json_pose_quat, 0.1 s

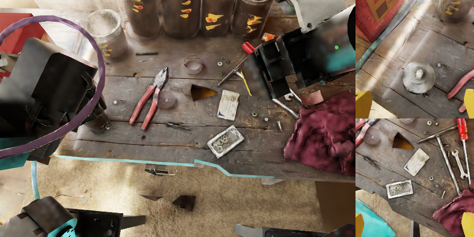R 259 -119 281, 37 20 -91, 48 -88 0, 84. L 226 245 193, 59 35 -73, 51 -86 0, 77. Camera 54 3 547, 39 8 -92, 9 -100 -5
{"right": {"position": [0.259, -0.119, 0.281], "rotation": [0.054, -0.946, -0.240, -0.211], "gripper": 0.084}, "left": {"position": [0.226, 0.245, 0.193], "rotation": [0.097, -0.896, -0.244, -0.358], "gripper": 0.077}}

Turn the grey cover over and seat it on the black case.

{"done": true}
